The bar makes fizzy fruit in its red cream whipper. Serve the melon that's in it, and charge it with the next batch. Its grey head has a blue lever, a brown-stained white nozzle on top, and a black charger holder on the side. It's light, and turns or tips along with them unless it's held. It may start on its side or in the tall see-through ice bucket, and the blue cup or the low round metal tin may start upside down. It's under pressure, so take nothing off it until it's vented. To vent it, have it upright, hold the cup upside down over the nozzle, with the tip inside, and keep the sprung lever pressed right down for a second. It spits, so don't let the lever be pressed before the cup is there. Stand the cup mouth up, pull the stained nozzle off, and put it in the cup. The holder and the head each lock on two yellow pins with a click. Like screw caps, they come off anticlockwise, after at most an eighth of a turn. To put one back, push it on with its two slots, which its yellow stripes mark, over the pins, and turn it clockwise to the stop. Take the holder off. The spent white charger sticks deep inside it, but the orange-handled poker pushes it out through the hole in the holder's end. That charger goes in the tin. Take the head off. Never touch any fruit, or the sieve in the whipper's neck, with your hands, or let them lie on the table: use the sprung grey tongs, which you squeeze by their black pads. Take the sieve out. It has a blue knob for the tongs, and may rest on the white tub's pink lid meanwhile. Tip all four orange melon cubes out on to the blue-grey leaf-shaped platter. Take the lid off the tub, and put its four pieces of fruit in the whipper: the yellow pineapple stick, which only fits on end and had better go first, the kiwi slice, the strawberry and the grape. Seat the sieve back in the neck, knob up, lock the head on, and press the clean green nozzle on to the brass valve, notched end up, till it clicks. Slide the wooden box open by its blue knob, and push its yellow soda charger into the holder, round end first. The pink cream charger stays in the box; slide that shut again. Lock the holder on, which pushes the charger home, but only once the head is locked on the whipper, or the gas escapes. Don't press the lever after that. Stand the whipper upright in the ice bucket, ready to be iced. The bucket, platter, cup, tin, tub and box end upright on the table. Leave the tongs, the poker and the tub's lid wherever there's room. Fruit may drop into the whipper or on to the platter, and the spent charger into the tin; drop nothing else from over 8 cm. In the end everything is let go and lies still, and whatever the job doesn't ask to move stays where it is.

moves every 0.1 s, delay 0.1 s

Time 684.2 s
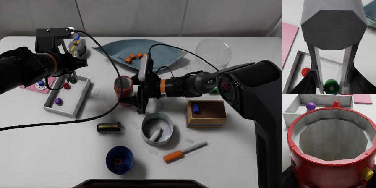C561 R484666340408536513514500599062 L449636351509573568600494494031

L574469495521541495500
L574469488519542499500
L567473481517540504500
L561477476515537506500
L548491469508531503500
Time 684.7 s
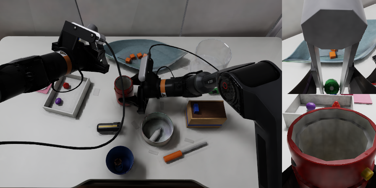C561 R484666340408536513514500599062 L474625348546555570582503444031

L539503463501526498500
L526514468497518497500
L517522474496512497500
L510517483498507499500
L507513489498504499500
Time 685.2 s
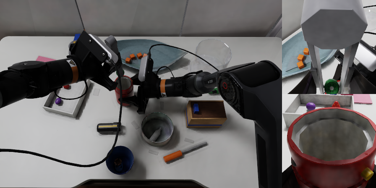C561 R484666340408536513514500599062 L483626340562552559568504426031

L506509492497502499500
L506509493497502499500
L506509493497502499500
L505509493497502499500
L504507494497502499500
